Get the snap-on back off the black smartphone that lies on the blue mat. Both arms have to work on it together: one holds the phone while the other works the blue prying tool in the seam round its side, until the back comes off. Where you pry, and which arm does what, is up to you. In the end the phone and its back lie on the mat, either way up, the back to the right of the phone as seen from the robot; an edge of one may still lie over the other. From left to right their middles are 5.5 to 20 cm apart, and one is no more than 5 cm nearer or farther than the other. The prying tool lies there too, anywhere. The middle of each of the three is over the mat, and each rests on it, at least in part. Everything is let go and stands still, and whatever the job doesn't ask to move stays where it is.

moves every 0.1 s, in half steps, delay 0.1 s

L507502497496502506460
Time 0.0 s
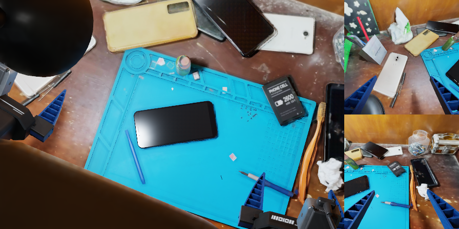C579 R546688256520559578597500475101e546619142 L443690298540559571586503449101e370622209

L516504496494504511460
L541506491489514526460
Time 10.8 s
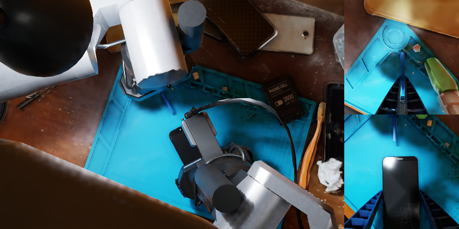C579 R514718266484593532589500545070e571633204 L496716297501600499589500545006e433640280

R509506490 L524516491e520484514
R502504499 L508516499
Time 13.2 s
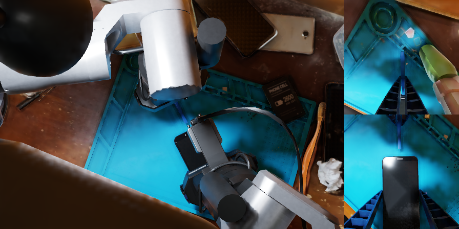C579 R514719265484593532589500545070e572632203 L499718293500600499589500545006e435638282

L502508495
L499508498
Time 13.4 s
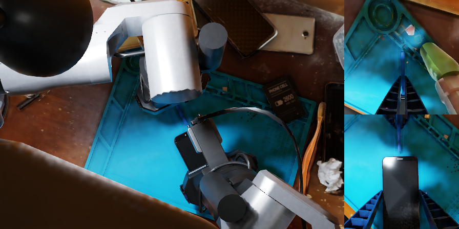C579 R514719265484593532589500545070e572632203 L500718293501600499589500545006e435638282

L498506501e499494509
Le499492509
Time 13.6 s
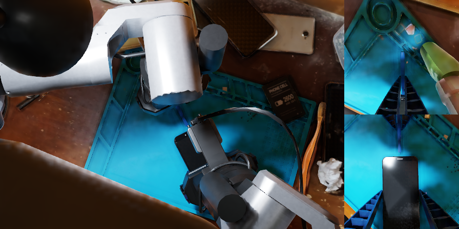C579 R514719265484593532589500545070e572632203 L500719292501600499589500545006e435638283

L495500504
L495500504
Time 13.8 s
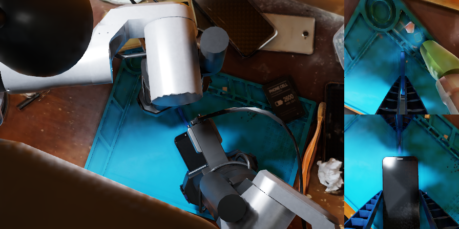C579 R514719265484593532589500545070e572632203 L500719293501600499589500545006e435637283

L496500501
hold
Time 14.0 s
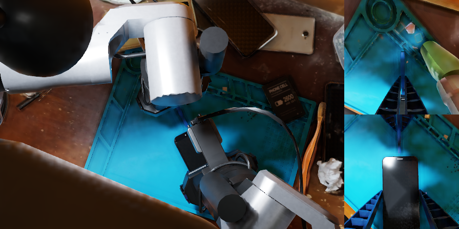C579 R514719265484593532589500545070e572632203 L500719293500600499589500545006e435637283

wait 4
L501502497
L502502495
L504502494
L505500492
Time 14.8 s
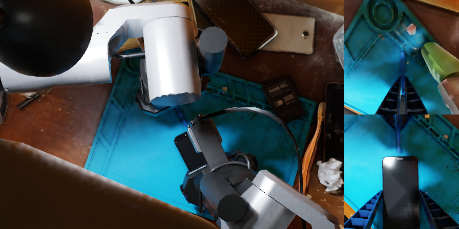C579 R514719265484593532589500545070e572632203 L500719292500600499589500545006e435637283

L505500492
L505500492e504490509
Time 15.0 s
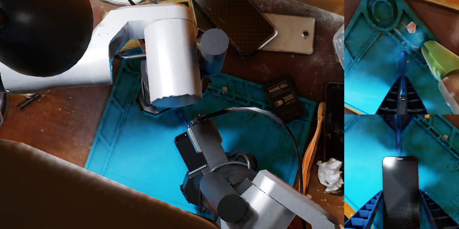C579 R514719265484593532589500545070e572632203 L500719292500600500589500545006e435637283

L505500492e504488511
L503498497
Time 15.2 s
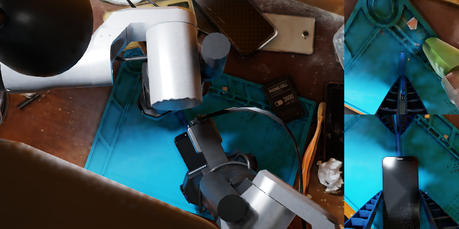C579 R514719265484593532589500545070e572632203 L500719291500600499589500546006e436636284

L503500497
L503502497
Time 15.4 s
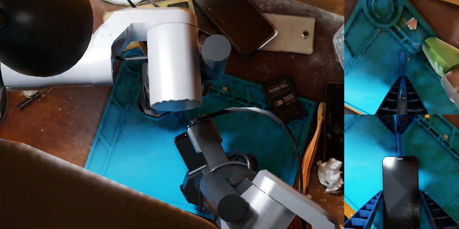C579 R514719265484593532589500545070e572632203 L500719291500600500589500545006e436636284

L503502497
L505502496
L505504496
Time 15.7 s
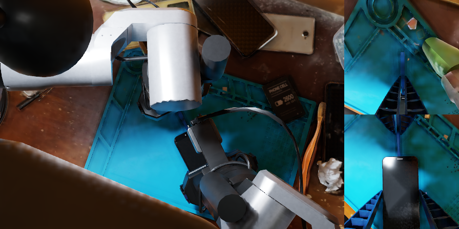C579 R514719265484593532589500545070e572632203 L500719291500600500589500546006e436636284

L505504496e504490509
L503502497e502488512
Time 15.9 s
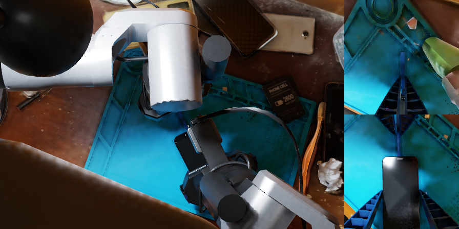C579 R514719265484593532589500545070e572632203 L500720291500600500589500546006e436635285

L503502497
L504500494
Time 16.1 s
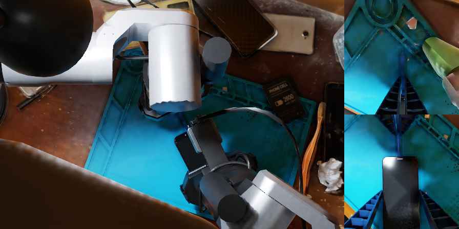C579 R514719265484593532589500545070e572632203 L500720291500600500589500545006e436635286

R499500498 L505500492
L505498492
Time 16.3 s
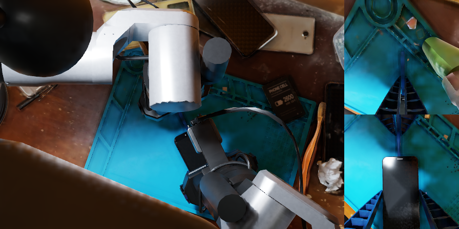C579 R514719265484593532589500545070e572632203 L500720291500600500589500545006e436635286

L505498492
L505498492
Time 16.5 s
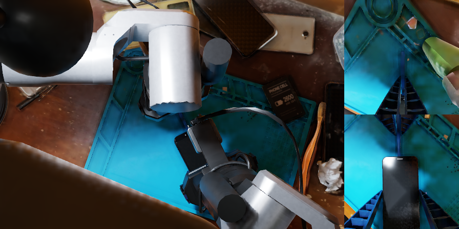C579 R514719265484593532589500545070e572632203 L500720291500600500589500546006e436635286

L505498492e503492507
L505498492e503492507
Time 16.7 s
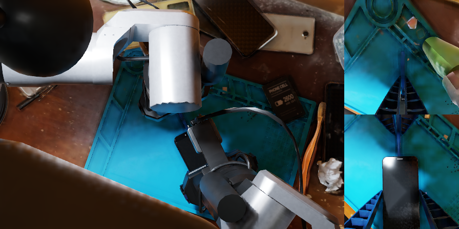C579 R514719265484593532589500545070e572632203 L501720290500600500589500546006e436634286

L502498495
L503498497
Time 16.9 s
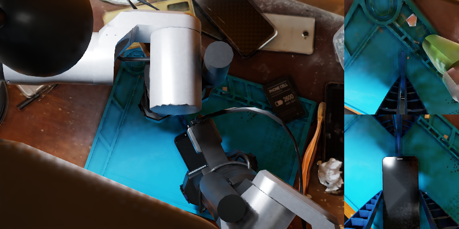C579 R514719265484593532589500545070e572632203 L501720290500600500589500545006e437634286

hold
hold
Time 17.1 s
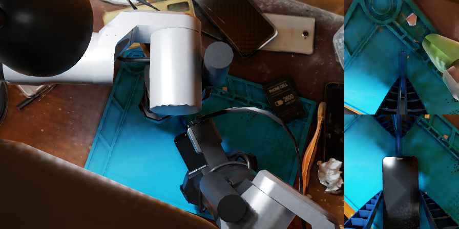C579 R514719265484593532589500545070e572632203 L501720290500600500589500545006e437634286

R500500500 L502500495
L504500494
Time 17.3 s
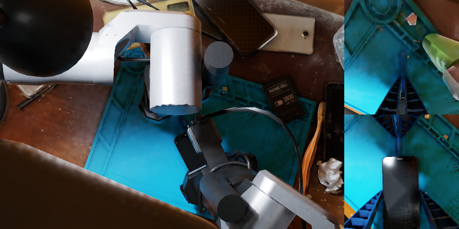C579 R514719265484593532589500545070e572632203 L501720290500600500589500545006e437634286

R499500498 L505500492
R499498498501500502490 L508500488
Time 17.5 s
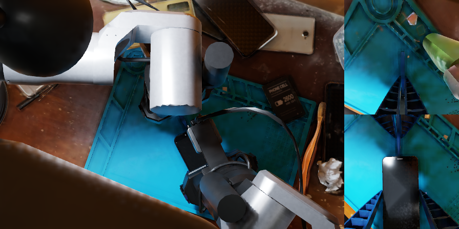C579 R514719265484593532589500545070e572632203 L501720290500600500589500546006e437634286

R499498498503500503490 L508500486
R501498497 L505500490
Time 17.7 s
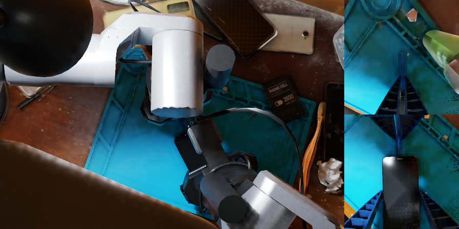C579 R514719265483593534589500545070e572632202 L502719288500600499589500545006e437634286

R501496497506500504490
R502494499508500503490 L500502500e504490509
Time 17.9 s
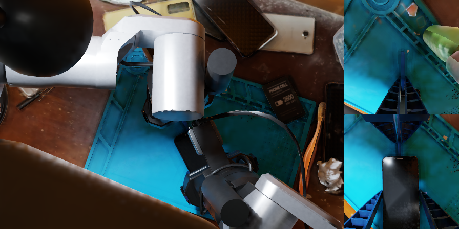C579 R514719265482592535589500545070e572632201 L503719287501600499589500545006e438634286

R501492497510500505490 L496502506e502488512
R502490499511500506490 L492502514
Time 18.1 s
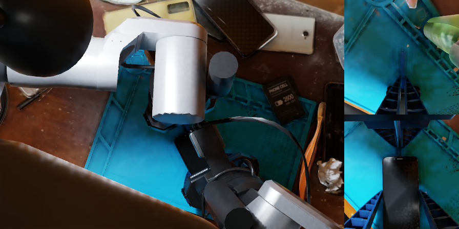C579 R514718265480590539589500545070e573631198 L503719287501600499589500545006e438633287

R503490497510500505490 L495502508
R504488499510502505490 L497502503
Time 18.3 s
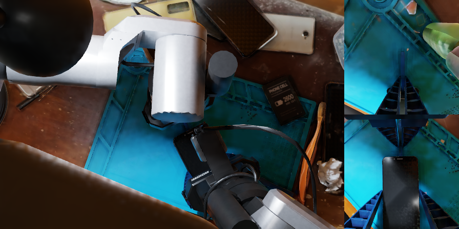C579 R514717265479588542589500545070e574630195 L502719287501600499589500545006e438633287

R501486497508502505490
R501486497505500502490
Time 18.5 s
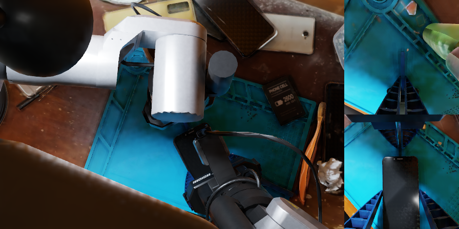C579 R514716265478587544589500545070e574630193 L502719287501600499589500545006e438633287

R502488499
R503486501
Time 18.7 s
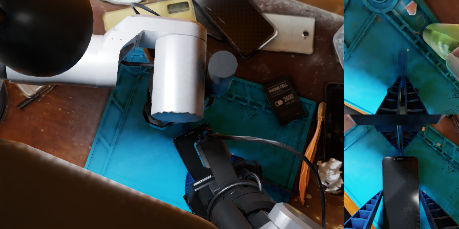C579 R514715265477586545589500545070e575629193 L502720287501600499589500545006e438633287

R504492500 Le503490507
R503496503 Le503490507
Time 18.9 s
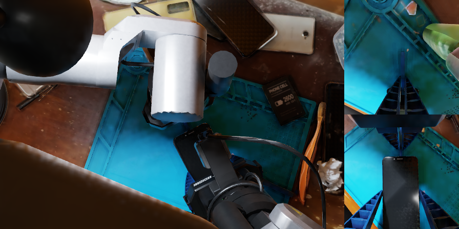C579 R514714264477586545589500545070e575629192 L502720287501600499589500545006e438632287

R503498503
R503498503
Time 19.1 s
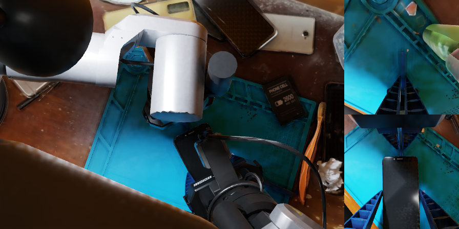C579 R514714264477586545589500545070e575629192 L502720287501600499589500545006e438632288

R503498503
R503498503
hold
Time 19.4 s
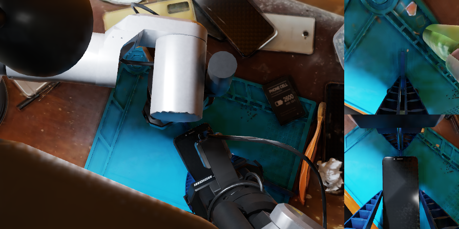C579 R514714265477586545589500545070e575629192 L502720287501600499589500545006e438632288

hold
hold
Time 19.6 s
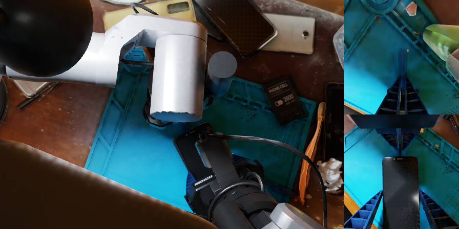C579 R515714265478586545589500545070e575629192 L502720287500600499589500545006e438632288

hold
R488498496498498501490 L499498503500502500496
R477498492497494499490 L498494505500504500496
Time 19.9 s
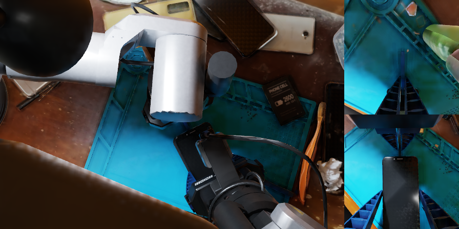C579 R515714265478587545589500545070e575629193 L502720288500600499589500545006e438631288

R452500493495490498490 L494494513500512500496
R434500495493486498490 L496492517499520498496
